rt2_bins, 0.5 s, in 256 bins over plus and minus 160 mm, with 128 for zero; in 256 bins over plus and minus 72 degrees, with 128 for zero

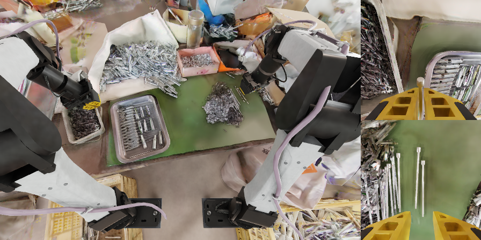R 433 -271 57, 11 4 -99, 41 -91 1, 21. L 342 307 93, 10 -26 -96, 42 -87 27, 3. Camera 56 7 550, 44 0 -90, 0 -100 0

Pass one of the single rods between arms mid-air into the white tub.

0 128 128 128 128 128 128 195 118 175 97 144 134 133 255
